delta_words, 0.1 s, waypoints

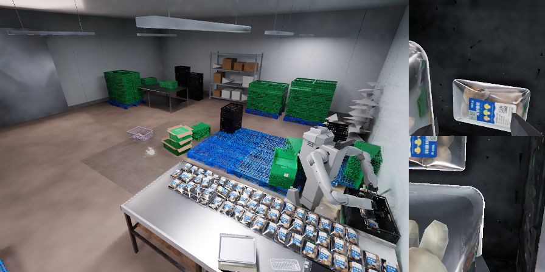R 1672 1630 1371, 32 94 7, -42 21 -88, 0. L 1767 1639 1549, -21 96 -19, 43 27 86, 53. Base. Camera 1727, 0 45 89, 100 0 0

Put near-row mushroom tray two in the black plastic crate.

R right 9 down 2 away 17 L right 10 down 1 away 17 tipright 1 open 1 B500500501
